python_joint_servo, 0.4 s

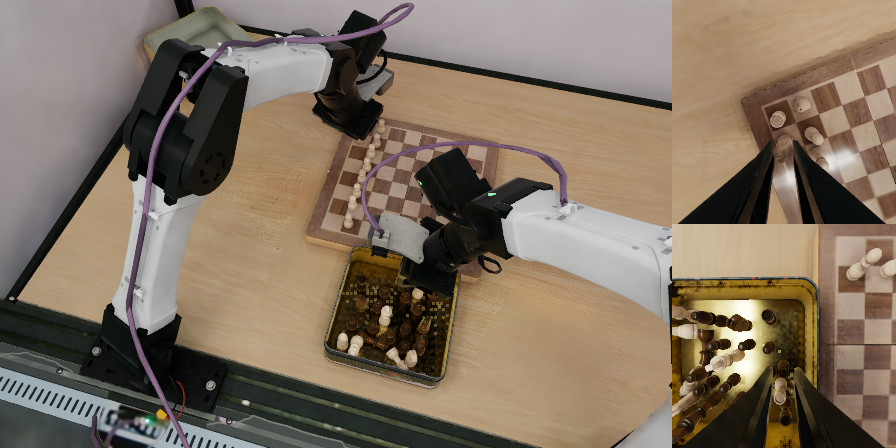R joints 46 101 63 -36 -17 -41, 223 -10 49, -1 39 -92, 100 -1 -2, 20. L joints -20 125 97 -39 1 0, 480 130 57, 38 -14 -92, -35 -94 0, 17. Camera -119 6 725, 51 14 -85, 27 -96 0
right.servo_j([0.795, 1.757, 1.106, -0.629, -0.290, -0.720])
right.gripper.move(0.020)
left.servo_j([-0.342, 2.183, 1.698, -0.685, 0.018, 0.003])
left.gripper.move(0.017)

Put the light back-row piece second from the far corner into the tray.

right.servo_j([0.794, 1.736, 1.151, -0.698, -0.290, -0.729])
right.gripper.move(0.019)
left.servo_j([-0.344, 2.145, 1.738, -0.759, 0.017, 0.002])
left.gripper.move(0.000)
